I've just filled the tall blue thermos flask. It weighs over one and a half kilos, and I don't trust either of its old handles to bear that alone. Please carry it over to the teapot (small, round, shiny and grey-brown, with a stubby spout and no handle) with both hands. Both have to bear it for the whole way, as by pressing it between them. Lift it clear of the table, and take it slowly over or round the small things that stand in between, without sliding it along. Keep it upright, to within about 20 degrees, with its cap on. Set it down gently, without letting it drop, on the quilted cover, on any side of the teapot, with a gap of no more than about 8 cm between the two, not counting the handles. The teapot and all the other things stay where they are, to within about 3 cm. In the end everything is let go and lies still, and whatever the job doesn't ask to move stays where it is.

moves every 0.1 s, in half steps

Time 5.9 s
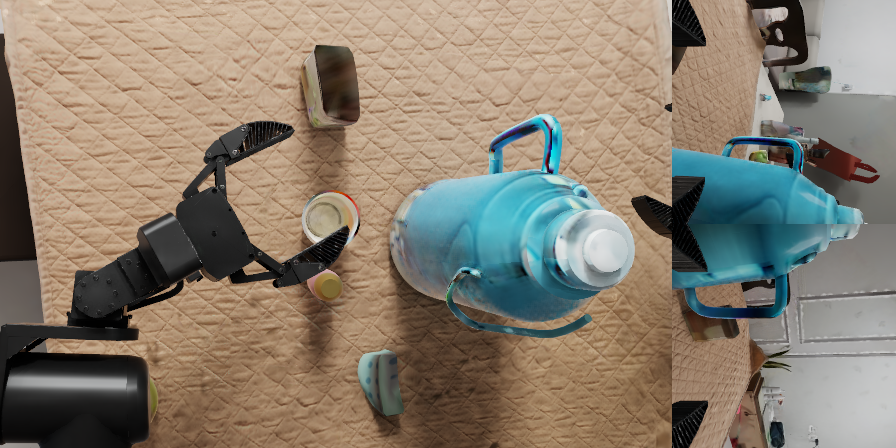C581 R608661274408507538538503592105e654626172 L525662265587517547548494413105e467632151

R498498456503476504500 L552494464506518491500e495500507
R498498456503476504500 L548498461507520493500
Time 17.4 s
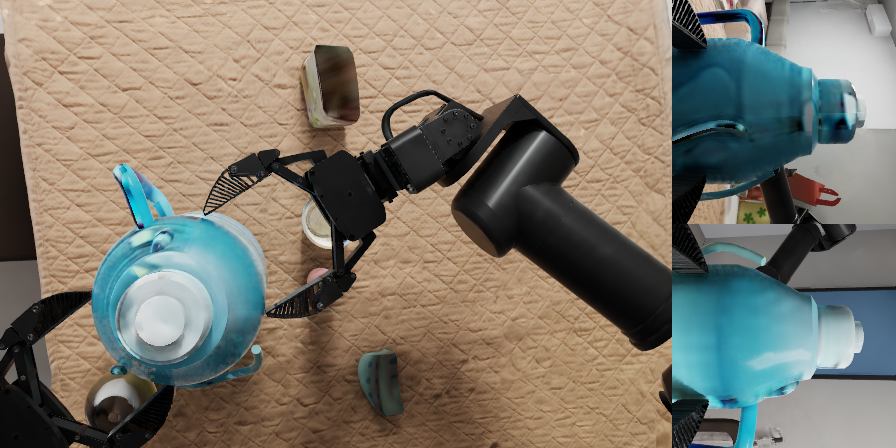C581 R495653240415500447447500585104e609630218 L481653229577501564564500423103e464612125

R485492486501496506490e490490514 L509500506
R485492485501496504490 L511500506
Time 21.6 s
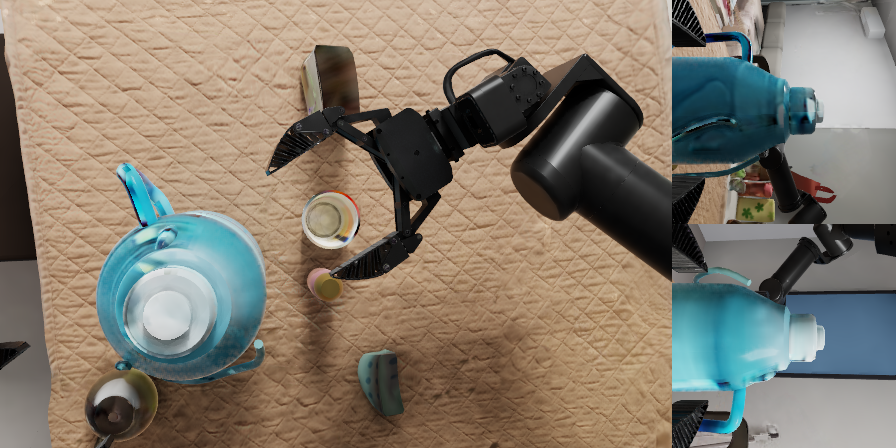C581 R510648249415499447447499585105e620623226 L468648218577499564564501423105e459604122

hold
hold
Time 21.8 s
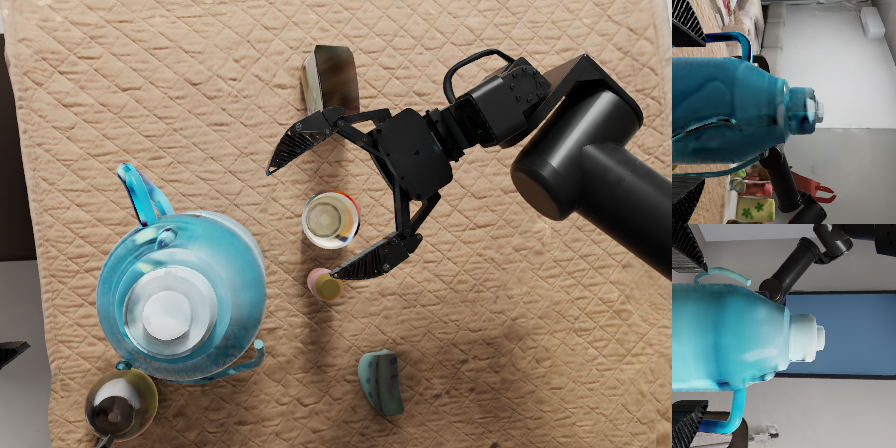C581 R510648249415499447447499585105e621623226 L468648218577500564564501423105e459604122

hold
hold
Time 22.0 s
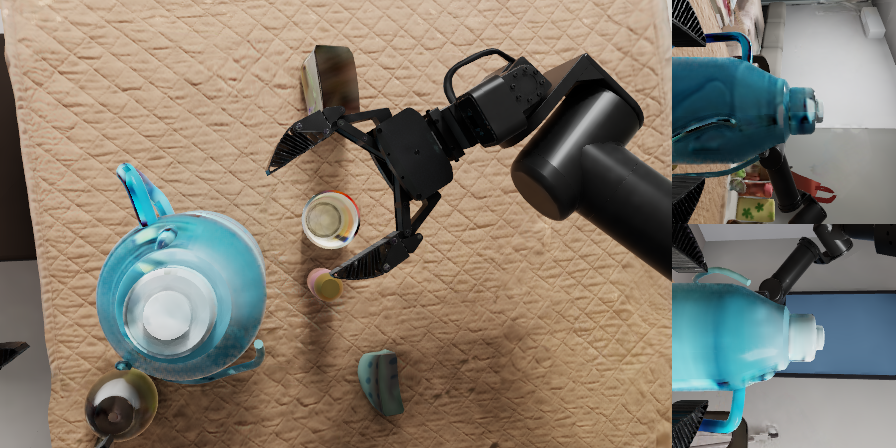C581 R510648249415499447447499585105e621623226 L468648218577500564564501423105e459604122

hold
hold
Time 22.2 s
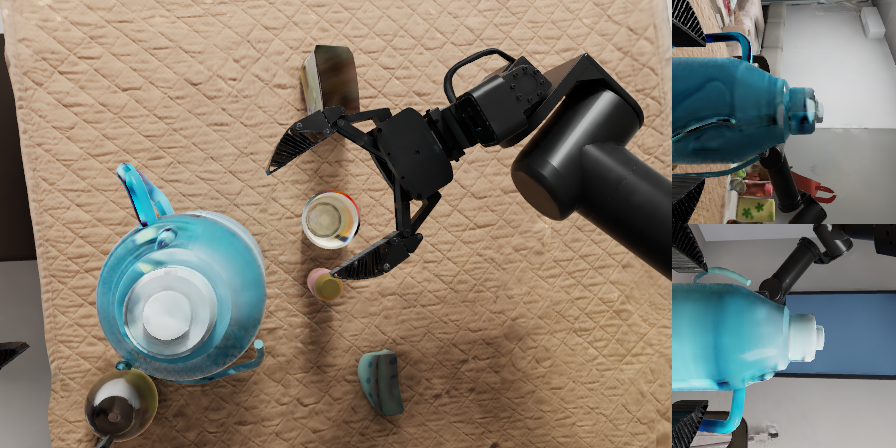C581 R510648249415499447447499585105e621623226 L468648218577500564564501423105e459604122

hold
hold
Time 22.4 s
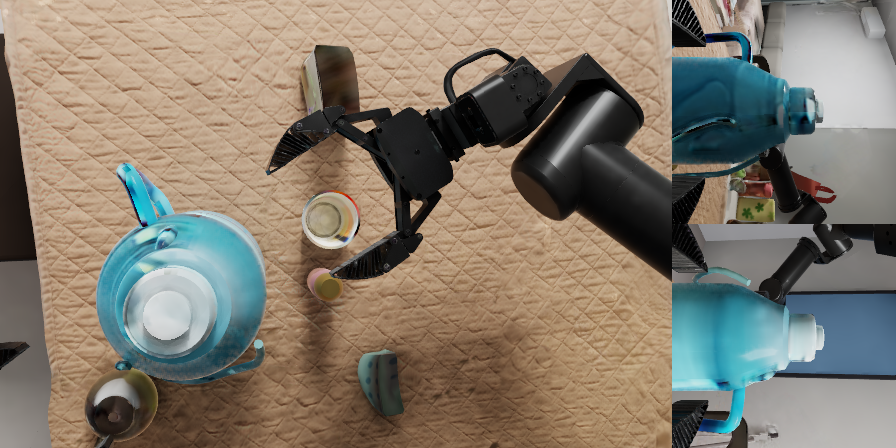C581 R510648249415499447447499585105e621623226 L468648218577500564564501423105e459604122

hold
hold
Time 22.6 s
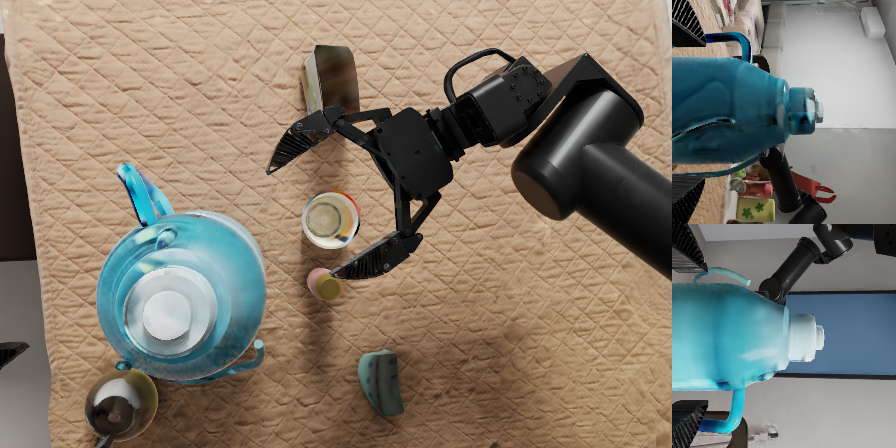C581 R510648249415499447447499585105e621623226 L468648218577500564564501423105e459604122

done
